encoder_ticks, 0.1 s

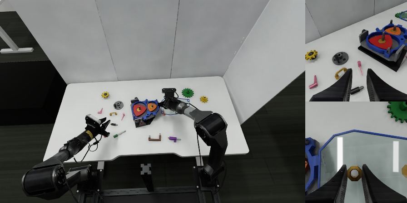R joints 34 107 -68 -35 38 58, 398 -141 107, 51 -6 -86, -4 -100 5, 20. L joints 9 66 -10 60 -40 -28, 271 223 157, 78 -44 -44, -53 -84 -12, 20. Camera -154 -43 970, 56 1 -83, -2 -100 -2
2438,3269,1275,1653,2479,2704,20,2145,2803,1931,2734,1594,1731,20

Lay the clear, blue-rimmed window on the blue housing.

2485,3282,1200,1685,2534,2660,0,2145,2803,1932,2734,1594,1731,20
